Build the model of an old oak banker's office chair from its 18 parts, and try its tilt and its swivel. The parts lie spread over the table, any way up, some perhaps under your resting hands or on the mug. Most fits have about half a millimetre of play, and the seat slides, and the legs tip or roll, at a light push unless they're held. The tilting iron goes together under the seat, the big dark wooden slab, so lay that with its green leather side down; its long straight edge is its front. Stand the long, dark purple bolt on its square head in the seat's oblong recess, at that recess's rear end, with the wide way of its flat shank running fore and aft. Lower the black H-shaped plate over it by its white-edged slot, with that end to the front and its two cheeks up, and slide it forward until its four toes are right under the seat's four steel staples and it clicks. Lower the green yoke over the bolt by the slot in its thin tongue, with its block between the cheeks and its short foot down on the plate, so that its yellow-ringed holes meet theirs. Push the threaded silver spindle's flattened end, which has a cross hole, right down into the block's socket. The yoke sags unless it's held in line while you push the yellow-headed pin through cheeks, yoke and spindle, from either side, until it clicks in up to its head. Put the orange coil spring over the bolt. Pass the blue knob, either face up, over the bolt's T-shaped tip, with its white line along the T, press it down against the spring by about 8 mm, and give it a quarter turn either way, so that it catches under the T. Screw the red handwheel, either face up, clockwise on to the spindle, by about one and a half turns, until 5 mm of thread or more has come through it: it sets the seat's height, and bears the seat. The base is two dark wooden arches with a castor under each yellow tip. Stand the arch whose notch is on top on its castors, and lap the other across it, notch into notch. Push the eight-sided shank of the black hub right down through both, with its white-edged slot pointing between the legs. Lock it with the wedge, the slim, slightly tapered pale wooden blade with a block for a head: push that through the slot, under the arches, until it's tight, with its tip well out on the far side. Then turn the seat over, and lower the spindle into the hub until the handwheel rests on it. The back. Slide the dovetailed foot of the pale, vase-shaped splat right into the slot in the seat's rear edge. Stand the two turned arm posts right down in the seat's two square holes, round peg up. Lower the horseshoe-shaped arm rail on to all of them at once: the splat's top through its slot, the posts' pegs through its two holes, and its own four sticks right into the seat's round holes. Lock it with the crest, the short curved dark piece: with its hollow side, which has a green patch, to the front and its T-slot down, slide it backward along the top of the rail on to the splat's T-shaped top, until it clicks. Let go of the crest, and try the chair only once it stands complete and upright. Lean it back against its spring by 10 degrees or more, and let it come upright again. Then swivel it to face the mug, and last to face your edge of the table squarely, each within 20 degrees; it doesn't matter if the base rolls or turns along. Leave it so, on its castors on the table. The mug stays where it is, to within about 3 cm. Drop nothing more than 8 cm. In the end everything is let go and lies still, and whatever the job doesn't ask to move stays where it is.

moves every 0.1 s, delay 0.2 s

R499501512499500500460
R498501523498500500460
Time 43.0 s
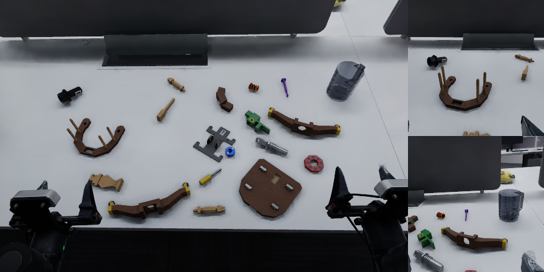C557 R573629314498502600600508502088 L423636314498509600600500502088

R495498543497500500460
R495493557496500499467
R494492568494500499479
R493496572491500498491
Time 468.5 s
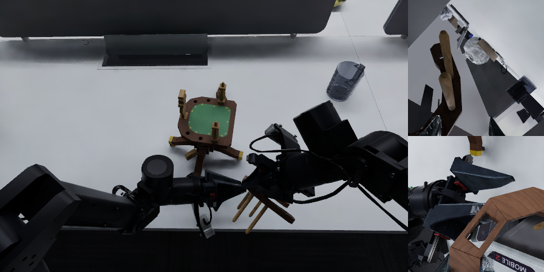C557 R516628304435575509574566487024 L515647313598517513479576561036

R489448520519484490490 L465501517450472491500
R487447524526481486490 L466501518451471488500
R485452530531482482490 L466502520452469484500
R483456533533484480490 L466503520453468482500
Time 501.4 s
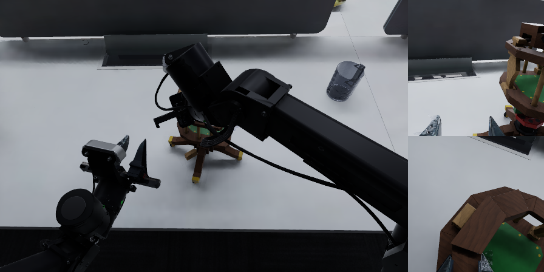C557 R489612345472571564592500540021 L460626333528498596596493472036

R499502501
R499502501
hold
R499502501
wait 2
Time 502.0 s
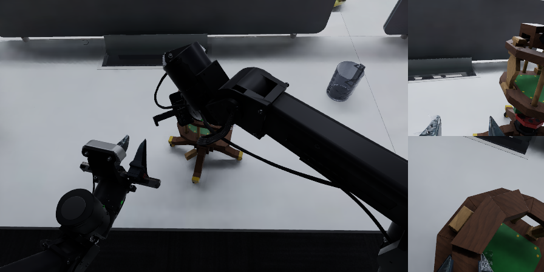C557 R489613345474572564592499539021 L460626333528498596596493472036

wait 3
R499500499
R498500498
R498501499
R498503500
R499502500
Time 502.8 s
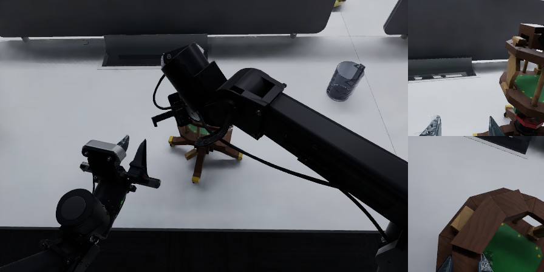C557 R488613345474572564592499538021 L460626333528498596596493472036

hold
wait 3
R500502501
R500502501
R499501500
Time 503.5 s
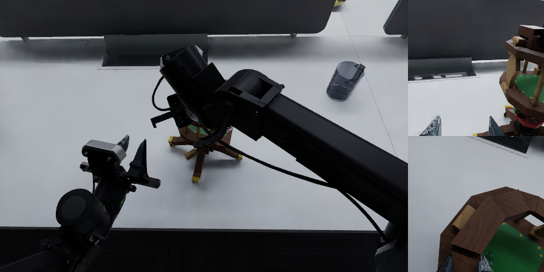C557 R488613345474572564592499538021 L460626333528498596596493472036

R499501500
R499500501
R498500501
R498500501
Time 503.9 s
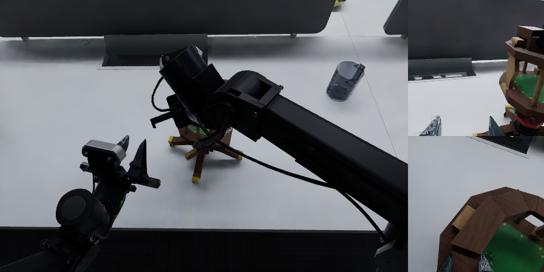C557 R487614345474572565592499538021 L460626333528498596596493472036

R498500500
R498500500
R498500499
hold
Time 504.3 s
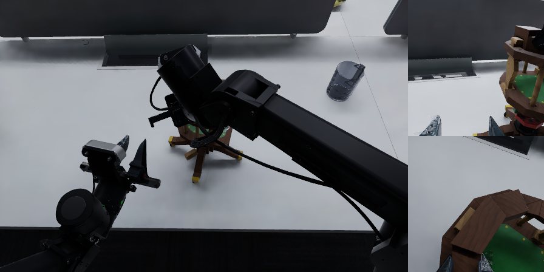C557 R487614346474572565592499538021 L460626333528498596596493472036

hold
hold
hold
R500501500499500500518
R499501500500500500518
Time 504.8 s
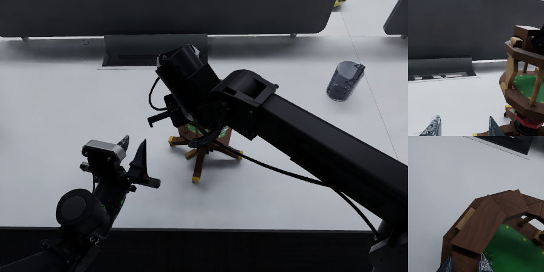C557 R486614346474572565592499538021 L460626333528498596596493472036

R499501500500500500515
R500500500
hold
hold
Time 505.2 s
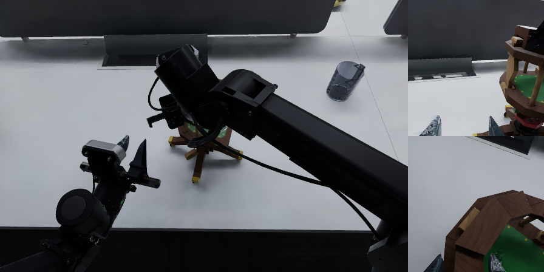C557 R486614345474572565592499538037 L460626333528498596596493472036

hold
R503494495
R505488489
R507481484
R508475482
R514470486 L504490504497500501519
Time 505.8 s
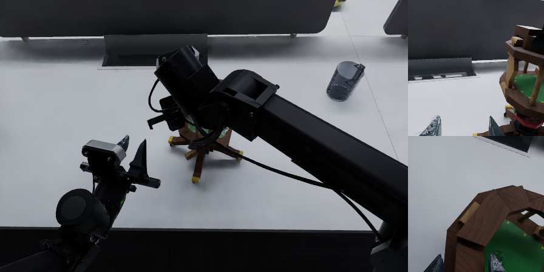C557 R487612343474572564592499538037 L460626333528498596596493472036

R519466489 L509480508495501501519
R533478497497500498500 L519467515484503504511
R544493502495500496500 L527463519474504507500
R552519508490499493500 L529472519464504510500
